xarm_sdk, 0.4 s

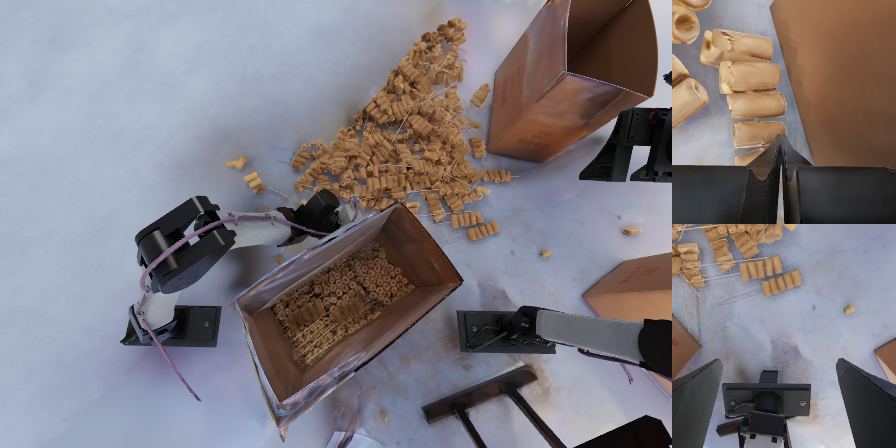R 274 -457 416, 46 2 -89, 0 -100 -2, 87. L 225 -7 38, -3 -70 -71, -91 -27 31, 0. Camera 53 6 830, 28 1 -96, 2 -100 -1
right.set_servo_cartesian([274.0, -457.2, 416.1, -178.6, -27.3, -0.7])
right.set_gripper_position(850)
left.set_servo_cartesian([224.9, -6.7, 37.8, 156.4, -38.8, -58.0])
left.set_gripper_position(0)

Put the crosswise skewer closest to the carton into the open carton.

right.set_servo_cartesian([273.9, -457.1, 416.2, -178.6, -27.3, -0.7])
left.set_servo_cartesian([241.3, 25.3, 78.9, 163.2, -44.6, -70.4])
left.set_gripper_position(631)
